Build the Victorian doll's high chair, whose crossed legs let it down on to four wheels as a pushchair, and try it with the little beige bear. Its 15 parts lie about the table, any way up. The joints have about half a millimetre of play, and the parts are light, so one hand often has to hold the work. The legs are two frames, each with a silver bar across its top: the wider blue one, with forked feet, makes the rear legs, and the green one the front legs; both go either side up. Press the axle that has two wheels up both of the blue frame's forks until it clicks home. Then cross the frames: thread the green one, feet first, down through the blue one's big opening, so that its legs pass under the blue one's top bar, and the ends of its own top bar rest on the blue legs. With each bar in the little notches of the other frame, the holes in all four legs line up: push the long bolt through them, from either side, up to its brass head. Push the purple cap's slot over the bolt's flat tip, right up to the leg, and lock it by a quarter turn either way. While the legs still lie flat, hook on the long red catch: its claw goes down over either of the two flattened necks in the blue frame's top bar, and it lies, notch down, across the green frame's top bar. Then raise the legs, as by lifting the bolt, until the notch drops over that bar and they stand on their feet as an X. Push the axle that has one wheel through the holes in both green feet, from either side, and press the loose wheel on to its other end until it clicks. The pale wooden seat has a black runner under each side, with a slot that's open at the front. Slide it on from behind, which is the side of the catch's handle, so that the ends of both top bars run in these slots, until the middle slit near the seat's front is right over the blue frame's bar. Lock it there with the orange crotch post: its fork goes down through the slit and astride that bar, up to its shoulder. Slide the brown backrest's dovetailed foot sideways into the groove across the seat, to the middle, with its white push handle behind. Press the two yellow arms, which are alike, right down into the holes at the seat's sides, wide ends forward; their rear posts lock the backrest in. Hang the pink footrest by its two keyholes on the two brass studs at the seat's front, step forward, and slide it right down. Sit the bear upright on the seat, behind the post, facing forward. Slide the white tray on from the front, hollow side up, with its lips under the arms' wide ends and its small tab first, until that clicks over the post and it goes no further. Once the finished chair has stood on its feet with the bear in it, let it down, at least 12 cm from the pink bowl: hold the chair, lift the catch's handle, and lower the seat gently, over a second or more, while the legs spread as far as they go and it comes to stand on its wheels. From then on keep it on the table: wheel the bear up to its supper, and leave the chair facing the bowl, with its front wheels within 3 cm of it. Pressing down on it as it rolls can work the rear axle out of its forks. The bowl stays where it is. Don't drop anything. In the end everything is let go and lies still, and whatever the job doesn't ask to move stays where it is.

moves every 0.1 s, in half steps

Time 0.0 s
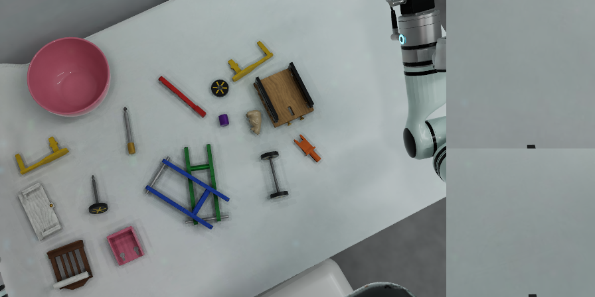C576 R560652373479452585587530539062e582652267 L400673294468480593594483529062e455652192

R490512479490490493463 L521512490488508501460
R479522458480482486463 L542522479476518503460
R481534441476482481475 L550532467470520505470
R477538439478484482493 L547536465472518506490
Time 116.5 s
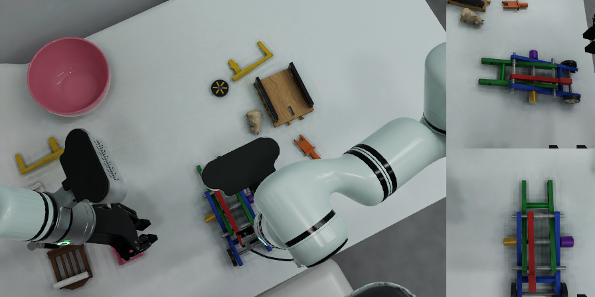C576 R516705269495600507589501545018e562628294 L472700266547588498546474415020e425619216

R551462524 L536534523496508512500
R553472525 L537542524496506512500
R554478525 L542550524497506510500
R560482528 L548554524496506507500
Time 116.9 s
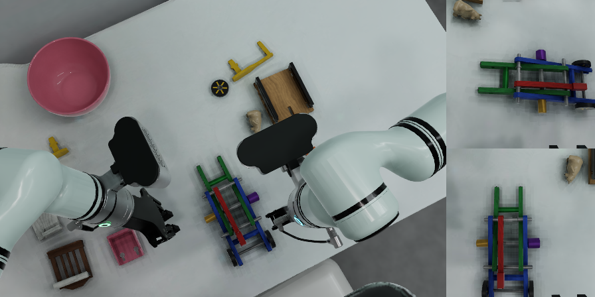C576 R526699275495600507589501545018e571625298 L480709271540591494544475414020e433622225

R537490515 L532534516
R516496504 L531536514498504504500
R503498495 L533548515498504508500
R503500495 L540550514498504508500
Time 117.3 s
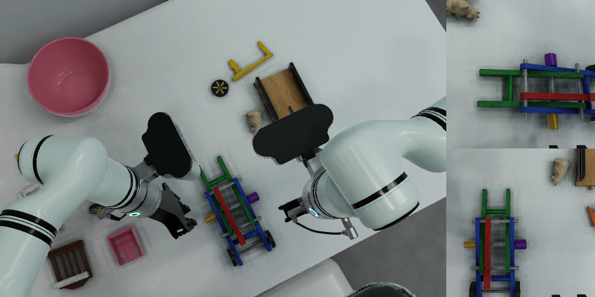C576 R529698277495600508589501545018e576623299 L486717273536593491543475413020e442625232

R503500495 L535544511498504504500
R503500495 L522542505498502504500
L518536500
L516528499
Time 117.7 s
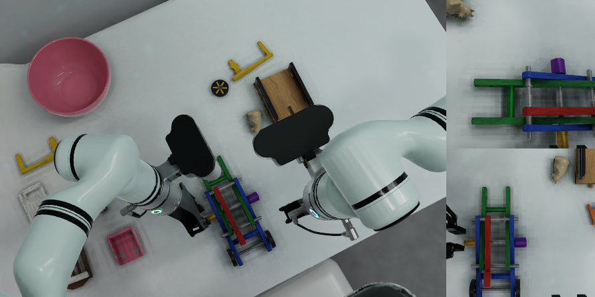C576 R529698276496600507589501545018e576623300 L491725274534593490543475413020e449628235

L509522500
L507518499
L505516498
L504510500
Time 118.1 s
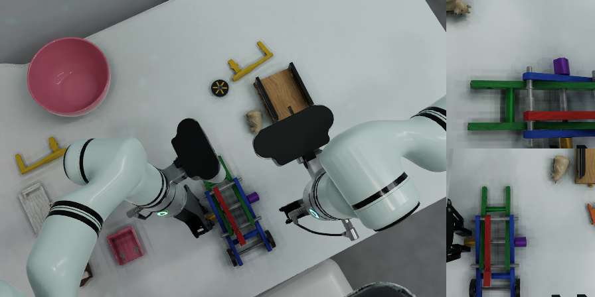C576 R529698276496600507589501545018e575623300 L492728274534593490543475413020e452629235

L504510500
L504512500
L505514498
L503510499
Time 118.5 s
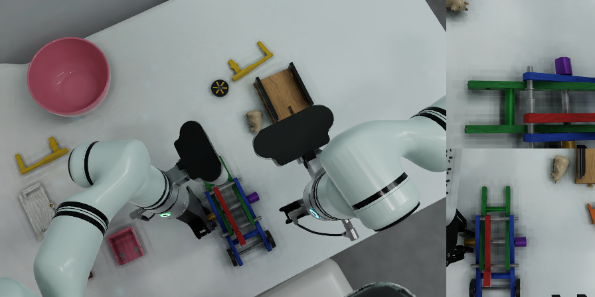C576 R529698276496600507589501545018e575623300 L493731274534593490543475413020e454630236

L502506501e504492509
Le503492508
L495498504501502503481
L494500504501500503481
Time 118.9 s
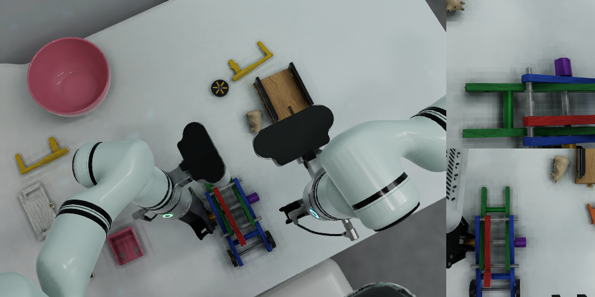C576 R529698276496600507589501545018e575623300 L493731273534593490542475413012e454629236

L496500503500500500489
L499500502500500500489
L500500500500500500489
hold
